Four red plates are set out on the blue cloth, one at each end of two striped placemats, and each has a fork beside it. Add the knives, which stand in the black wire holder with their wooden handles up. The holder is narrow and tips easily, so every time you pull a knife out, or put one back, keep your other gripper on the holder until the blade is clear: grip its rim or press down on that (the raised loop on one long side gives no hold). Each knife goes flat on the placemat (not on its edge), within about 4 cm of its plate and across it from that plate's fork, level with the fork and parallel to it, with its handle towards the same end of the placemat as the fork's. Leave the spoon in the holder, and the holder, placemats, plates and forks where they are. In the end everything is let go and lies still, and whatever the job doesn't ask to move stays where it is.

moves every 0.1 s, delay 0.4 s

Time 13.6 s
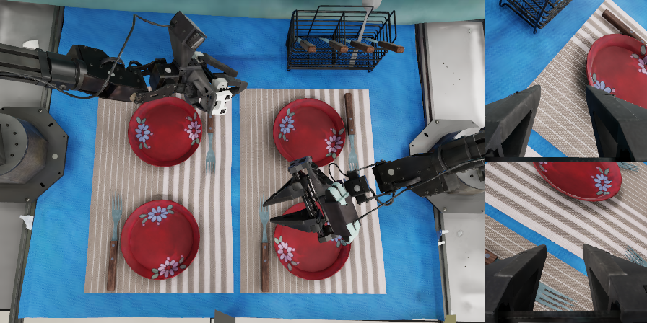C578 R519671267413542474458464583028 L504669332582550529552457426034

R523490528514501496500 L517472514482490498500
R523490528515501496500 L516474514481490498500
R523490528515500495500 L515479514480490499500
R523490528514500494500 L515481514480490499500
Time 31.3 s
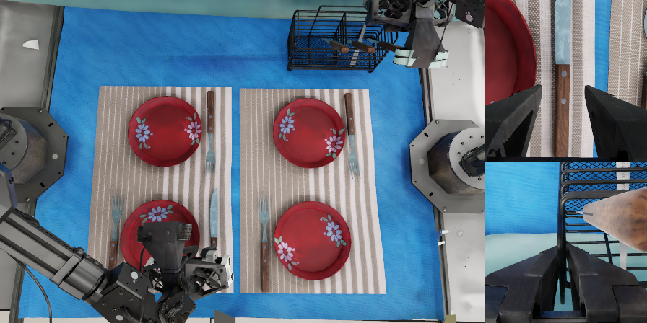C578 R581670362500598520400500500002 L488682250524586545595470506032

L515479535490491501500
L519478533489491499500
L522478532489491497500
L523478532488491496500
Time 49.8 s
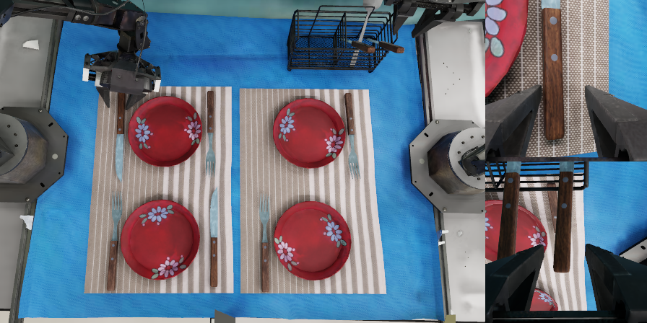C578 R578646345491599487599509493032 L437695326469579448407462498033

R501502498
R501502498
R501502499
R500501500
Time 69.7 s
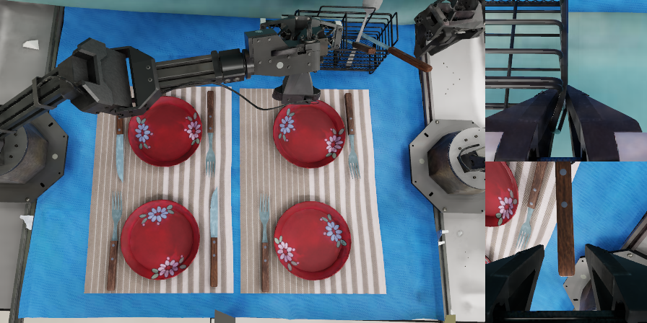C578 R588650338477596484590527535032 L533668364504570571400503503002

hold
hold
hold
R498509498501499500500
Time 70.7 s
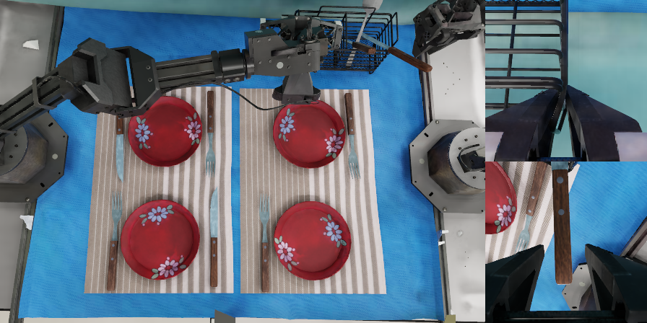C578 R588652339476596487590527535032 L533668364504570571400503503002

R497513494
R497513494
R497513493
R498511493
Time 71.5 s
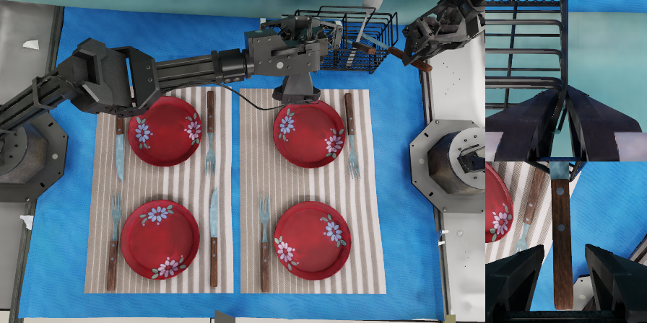C578 R586658338476596488590527535032 L533668364504570571400503503002

R499506495
R499505495
R499505495
R499505495
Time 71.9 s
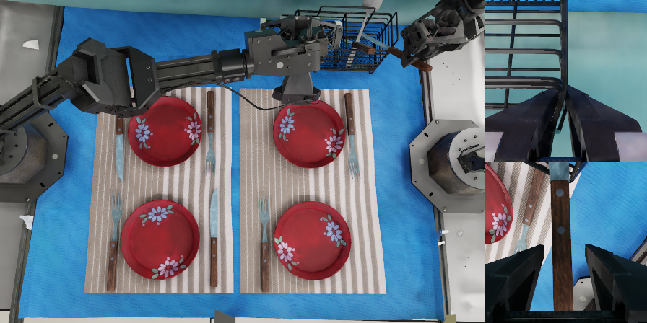C578 R586659337476596488590527535032 L533668364504570571400503503002

R500504495
R500503497499499500468
R500501499500500500468
R500501500500500500481
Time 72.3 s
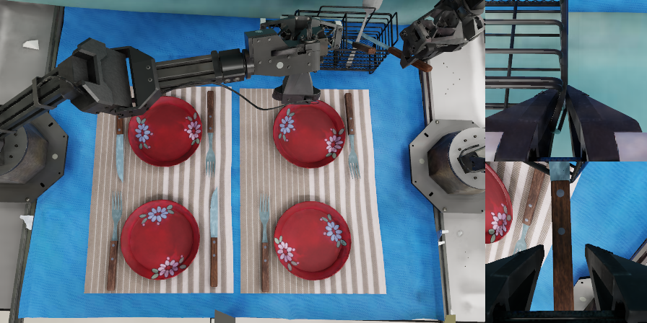C578 R586660337476596487590527536032 L533668364504570571400503503002

R500500500500500500488
R500500500500500500488
R500500500500500500488
hold
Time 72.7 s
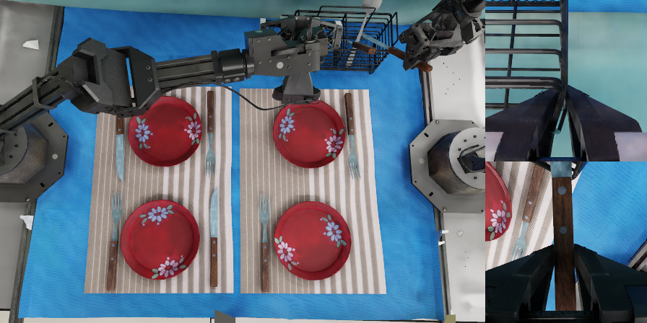C578 R586661336477596486589527536012 L533668364504570571400503503002

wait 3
R502497497
R504493494
R507488488
R508485486
R510480483
R512478481
R513475477
R513472474
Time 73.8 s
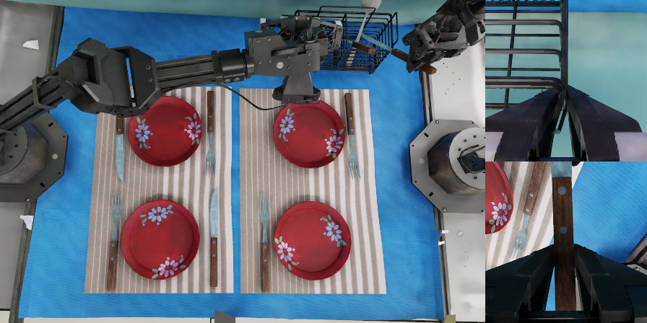C578 R587658334477596485589527536012 L533668364504570571400503503002

R511467472
R508463473
R505466478
R503471482
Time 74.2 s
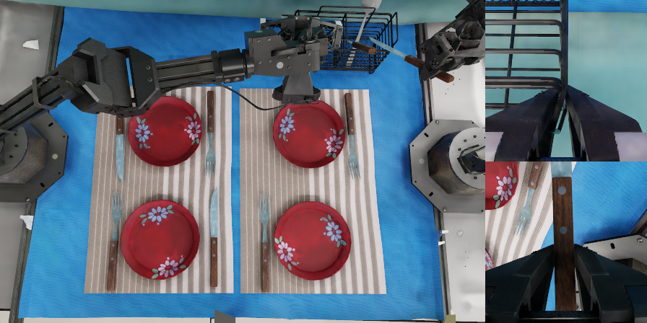C578 R590651326477596485589527537012 L533668364504570571400503503002

R501482491
R500490497
R499495501
R499495501
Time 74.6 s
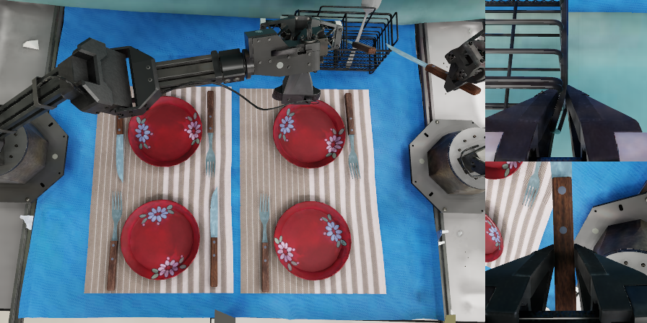C578 R593640316477596485589527536012 L533668364504570571400503503002

R498496502
R498496502
R499497502
R499498501
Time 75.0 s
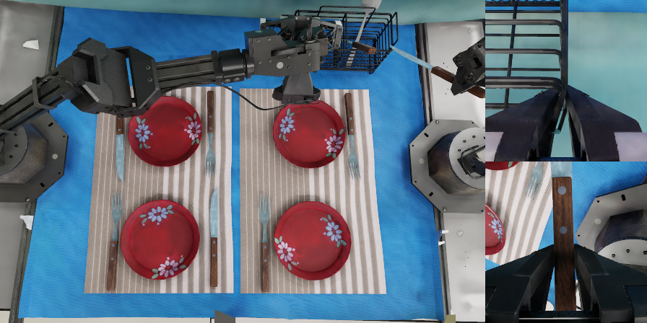C578 R594638314477596485589527536012 L533668364504570571400503503002

hold
hold
hold
hold
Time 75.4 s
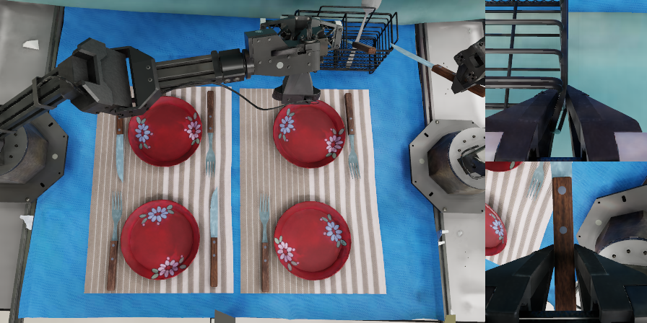C578 R593637315476596486589527536012 L533668364504570571400503503002

R497505492499500498490
R494511483499500497490
R491517473499499496490
R491521469499500494490
R491524466499500493490
R492525466499499492490
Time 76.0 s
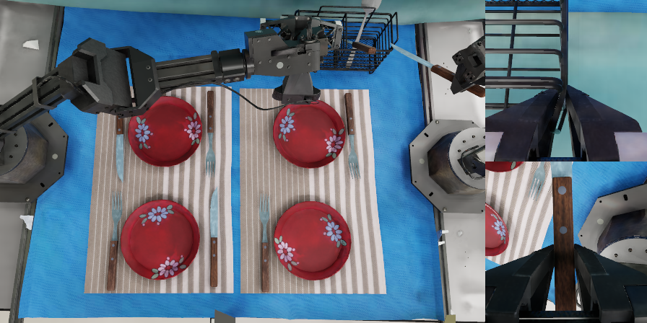C578 R592637314477596486590527535012 L533668364504570571400503503002

R492525467501499492490
R493525468502499491490
R493526468503500490490
R493527468504500489490
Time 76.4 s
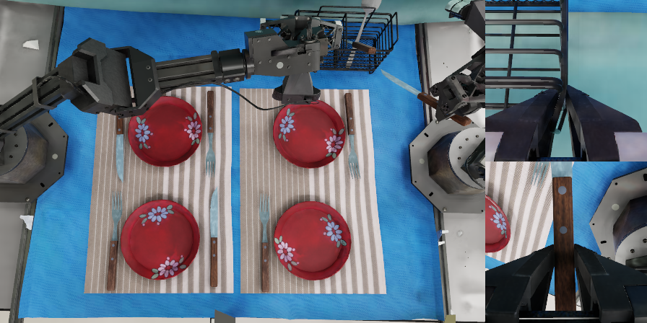C578 R588643303483597484592521533012 L533668364504570571400503503002

R493527469507501490490
R494526470509501491490
R494526471511502492490
R493525472512503493490
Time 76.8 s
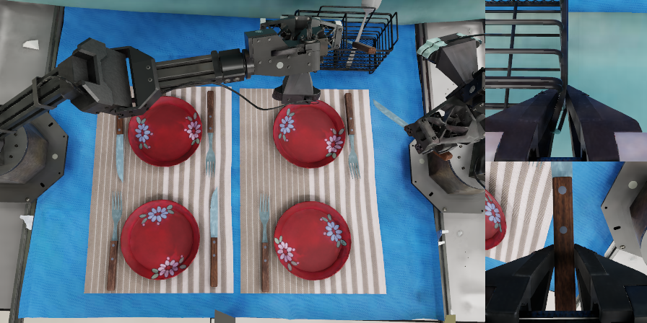C578 R584650290493599485594511532012 L533668364504570571400503503002

R493524472513503495490
R491522471514504497490
R489520471515504500490
R489520471515505501490
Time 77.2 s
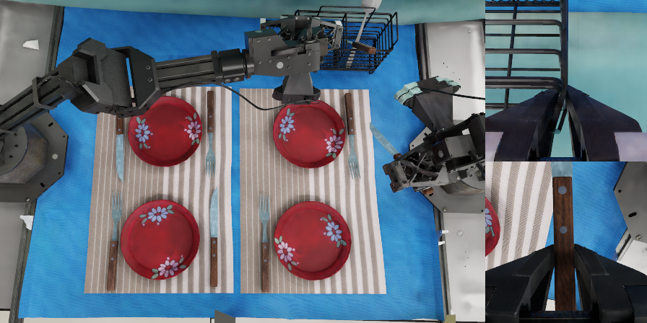C578 R581658278504600494596498528012 L533668364504570571400503503002

R488519470515505503490
R488519470515505504490
R489519471515505505490
R489518471514505505490
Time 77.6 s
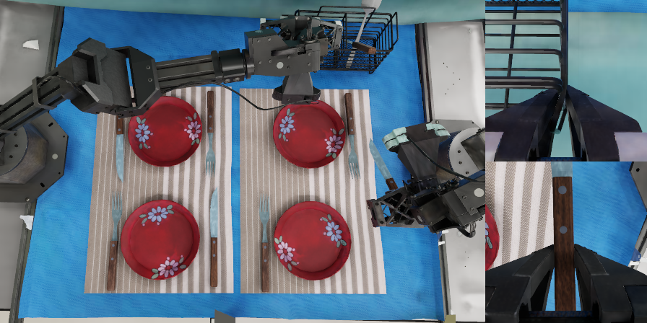C578 R578667267510599510597488520012 L533668364504570571400503503002

R490519471513505506490
R490518471512505507490
R491519473511504507490
R491519475510503506490
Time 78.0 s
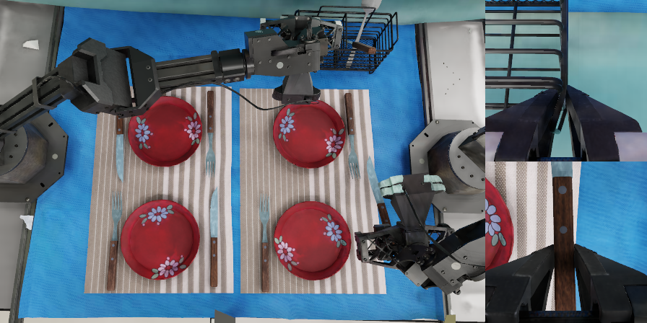C578 R574675256508596527599489510012 L533668364504570571400503503002

R494511485507502505490
R495510489505501504490
R496511492503501504490
R496511492503501504490
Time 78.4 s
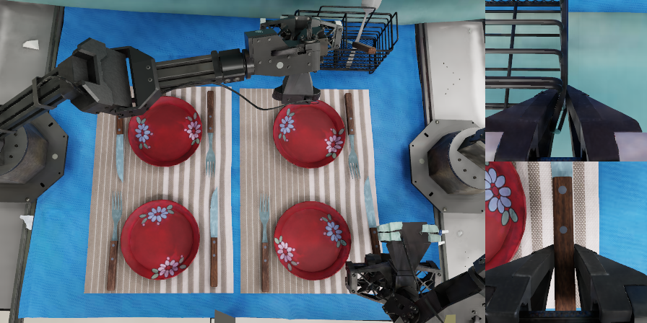C578 R571683244505592540600494501012 L533668364504570571400503503002

R497505496502500503490
R497503499
R498504502
R498505503
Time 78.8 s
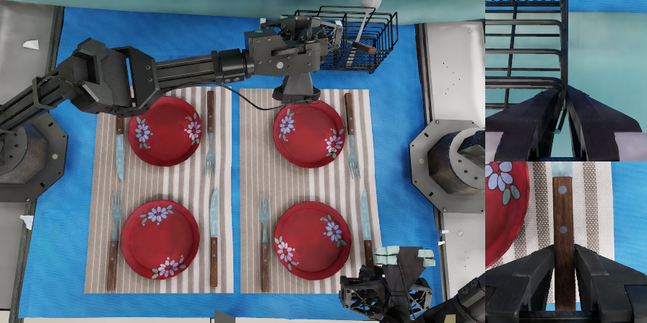C578 R570689239503589545600498499012 L533668364504570571400503503002

R499503503
R499503504
R500503505
R500504505
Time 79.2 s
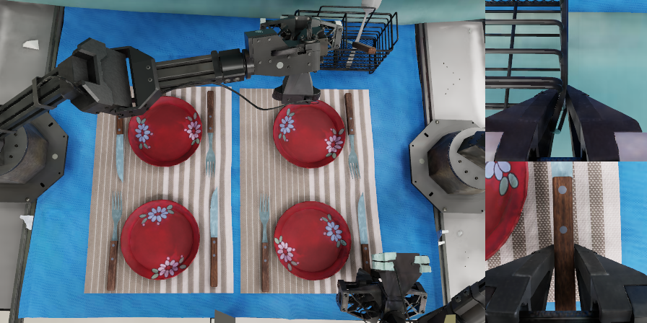C578 R569693238502589546600499498012 L533668364504570571400503503002

R501502506
R501499506501500501522
R501497506501500501522
R501497507501500501517
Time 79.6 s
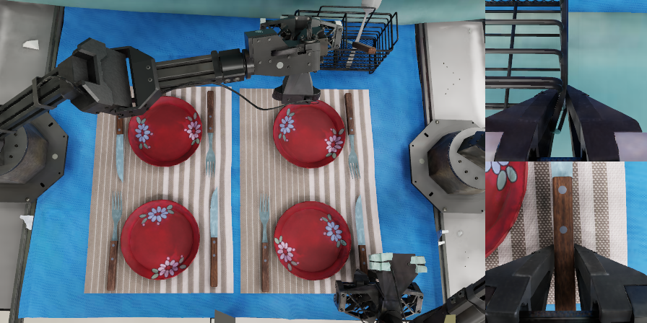C578 R569695237501589545600499498012 L533668364504570571400503503002

R500497507
R501497507
R500497506
R500497505
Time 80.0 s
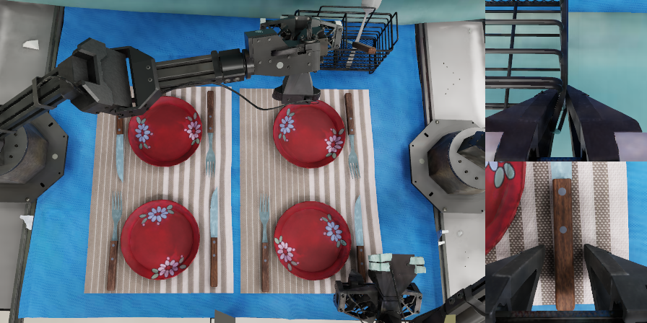C578 R569696237501589545600500498031 L533668364504570571400503503002

R500497502
R499497500
R499498499
R499498499
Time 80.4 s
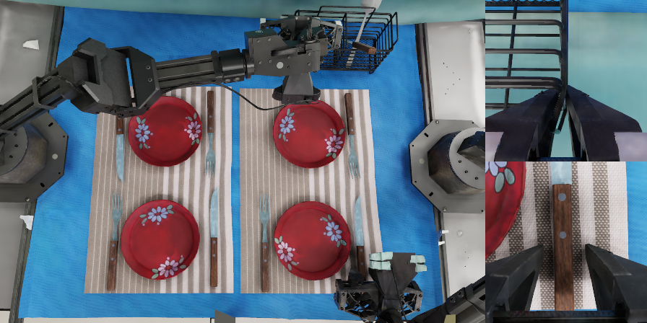C578 R569696238501589546600500499032 L533668364504570571400503503002

hold
hold
hold
hold
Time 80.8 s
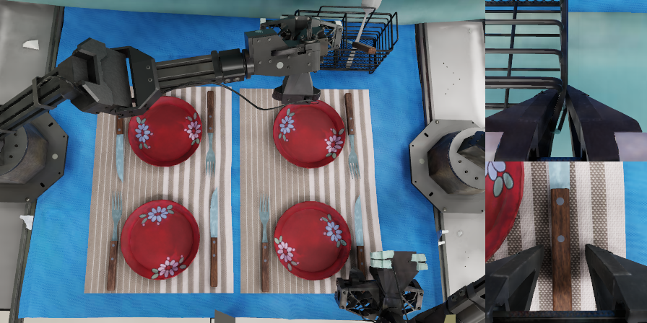C578 R569696239501589546600500499032 L533668364504570571400503503002

R499490498
R499481497
R498473503497500498500
R497470510494500497500
R495469522490502496500
R496470532488503496500
R496470539486504497500
R496470541484505497500
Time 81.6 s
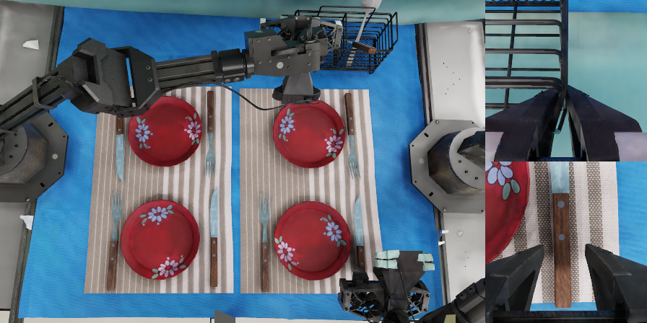C578 R569689239501589545600499499032 L533668364504570571400503503002

R497470543483505498500
R498470544483506500500
R499470544484507503500
R499471543484507504500
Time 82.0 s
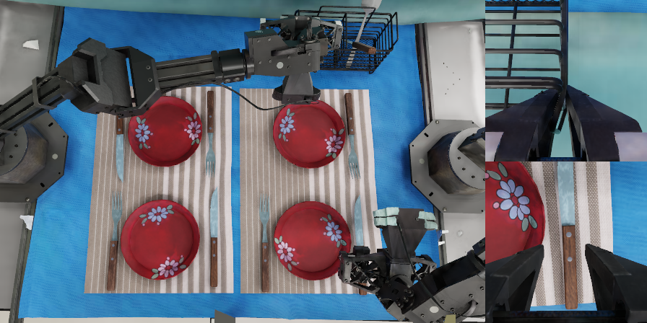C578 R567677250505595530600495496032 L533668364504570571400503503002

R499473542485508505500
R499474542487509506500
R499477540488509508500
R500478538489510509500
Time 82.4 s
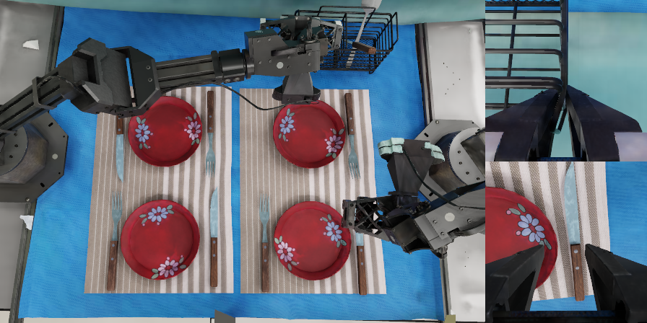C578 R566664266504599510599497491032 L533668364504570571400503503002

R500482537491510509500
R499485536492510509500
R499489536493510509500
R499490537494510509500
